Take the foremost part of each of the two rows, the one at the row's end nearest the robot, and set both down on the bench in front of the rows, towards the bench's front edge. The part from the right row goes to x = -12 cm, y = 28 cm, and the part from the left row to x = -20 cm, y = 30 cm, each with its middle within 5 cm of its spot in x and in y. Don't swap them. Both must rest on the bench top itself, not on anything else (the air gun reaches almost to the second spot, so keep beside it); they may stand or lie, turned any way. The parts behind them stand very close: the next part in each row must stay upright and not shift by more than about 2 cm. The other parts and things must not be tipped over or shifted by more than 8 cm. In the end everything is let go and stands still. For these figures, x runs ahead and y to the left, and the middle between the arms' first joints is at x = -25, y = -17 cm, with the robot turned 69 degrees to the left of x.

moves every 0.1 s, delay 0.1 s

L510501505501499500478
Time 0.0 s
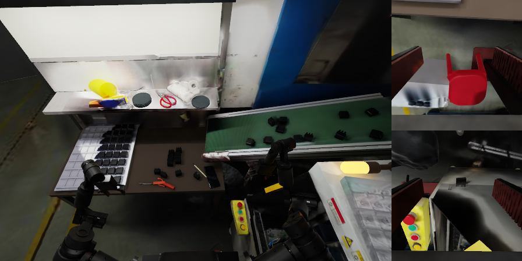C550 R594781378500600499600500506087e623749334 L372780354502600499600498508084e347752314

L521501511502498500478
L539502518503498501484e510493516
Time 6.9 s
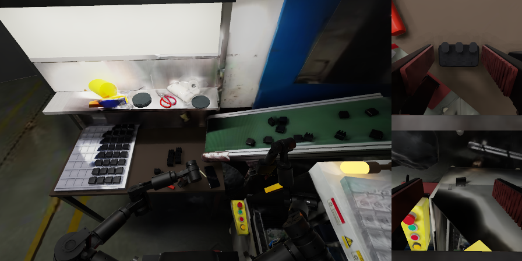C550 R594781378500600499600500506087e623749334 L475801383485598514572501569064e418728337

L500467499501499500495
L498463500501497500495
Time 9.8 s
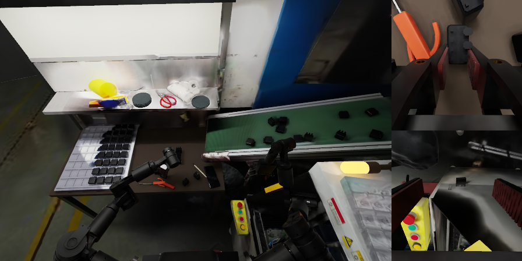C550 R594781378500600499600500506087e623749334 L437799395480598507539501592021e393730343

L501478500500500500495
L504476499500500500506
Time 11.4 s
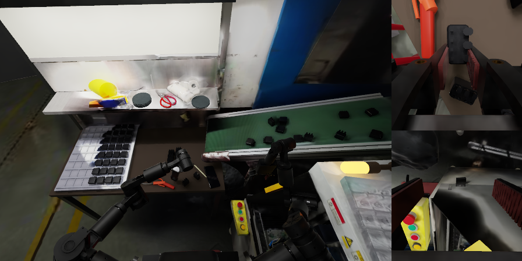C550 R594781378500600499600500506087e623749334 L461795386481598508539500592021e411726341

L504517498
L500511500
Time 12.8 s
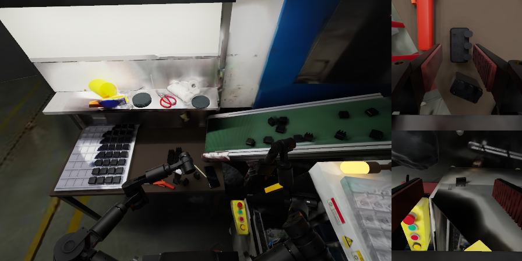C550 R594781378500600499600500506087e623749334 L462792385480598507538501592042e412722343

L509460498
L507473499
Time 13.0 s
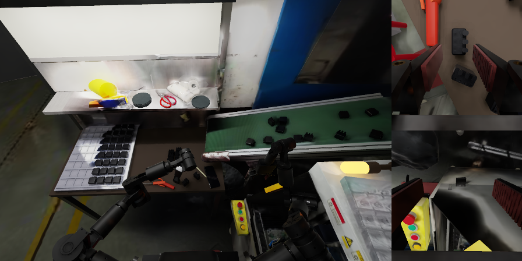C550 R594781378500600499600500506087e623749334 L465782385481598508539500592042e414718344

L504486500
L501496500
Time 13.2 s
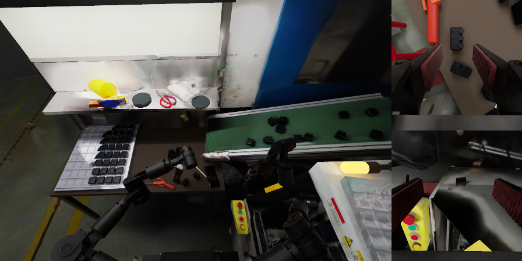C550 R594781378500600499600500506087e623749334 L465779385481598508539500592042e415716344

hold
hold
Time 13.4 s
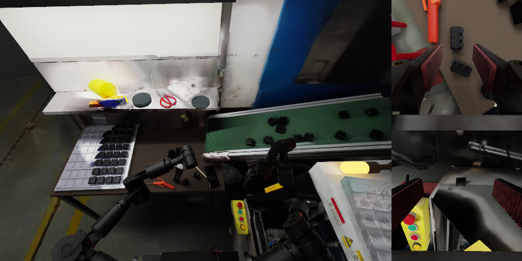C550 R594781378500600499600500506087e623749334 L465779385481598508539500592042e415715344

hold
hold
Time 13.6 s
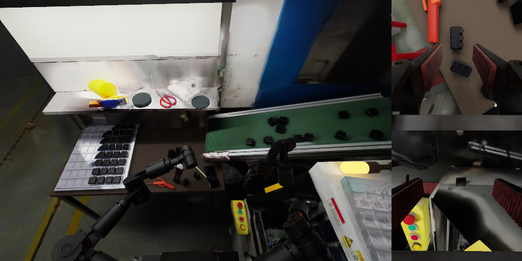C550 R594781378500600499600500506087e623749334 L465779385481598508539500592042e415715344

hold
hold
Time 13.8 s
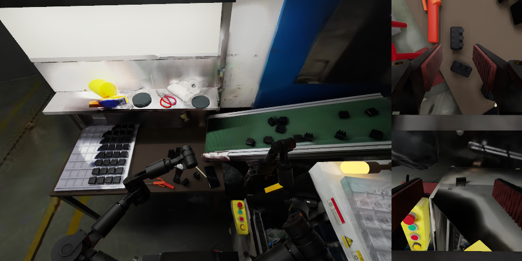C550 R594781378500600499600500506087e623749334 L465779385481598508539500592042e415715344

hold
hold
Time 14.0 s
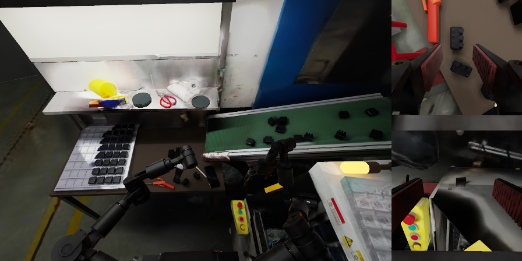C550 R594781378500600499600500506087e623749334 L465779385481598508539500592042e415715344

hold
hold
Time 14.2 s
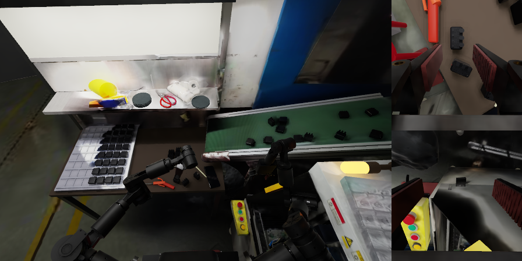C550 R594781378500600499600500506087e623749334 L465779385481598508539500592042e415715344

hold
hold
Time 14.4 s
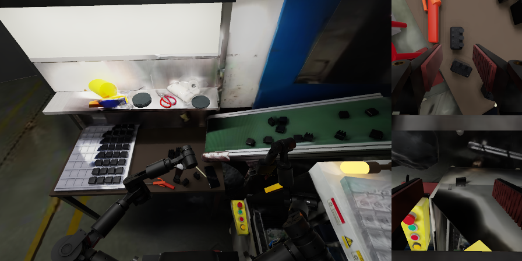C550 R594781378500600499600500506087e623749334 L465779385481598508539500592042e415715344

done
